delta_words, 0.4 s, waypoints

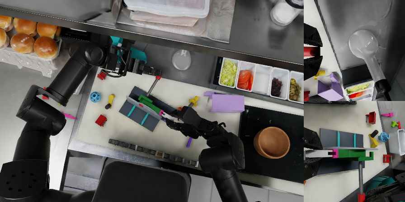R 71 1005 178, -58 73 35, 52 0 86, 15. L 33 1008 371, 74 67 2, 62 -68 -39, 20. Camera 1110, 0 97 24, 100 0 0

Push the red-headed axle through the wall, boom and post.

R down 2 away 1 tipaway 0 close 15 L right 0 close 15
